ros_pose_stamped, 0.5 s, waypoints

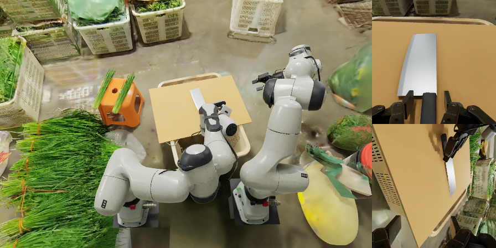R 620 -407 130, 8 82 -57, 6 57 82, 76. L 519 -113 19, 73 22 -65, 29 -96 -1, 50. Camera -197 45 1205, 46 -1 -89, -2 -100 0
right_pose: {position: {x: 0.6202, y: -0.4067, z: 0.1296}, orientation: {x: 0.043, y: 0.884, z: 0.464, w: 0.020}}
right_gripper: {position: 0.0757}
left_pose: {position: {x: 0.5186, y: -0.1128, z: 0.0189}, orientation: {x: -0.898, y: -0.131, z: -0.416, w: 0.064}}
left_gripper: {position: 0.0497}

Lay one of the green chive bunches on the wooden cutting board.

right_pose: {position: {x: 0.6203, y: -0.4067, z: 0.1295}, orientation: {x: 0.043, y: 0.884, z: 0.464, w: 0.020}}
left_pose: {position: {x: 0.5223, y: -0.0943, z: 0.0714}, orientation: {x: -0.899, y: -0.132, z: -0.414, w: 0.063}}
